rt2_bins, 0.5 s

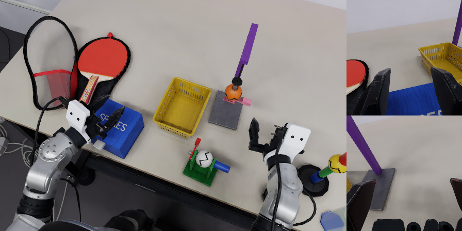R 449 -144 82, 90 33 -28, 27 -93 -23, 85. L 314 215 127, 97 -21 -7, -22 -97 -5, 45. Camera 74 -59 687, 43 21 -88, 44 -90 0

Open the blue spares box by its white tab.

0 128 128 128 128 128 128 0 74 137 111 122 117 142 121
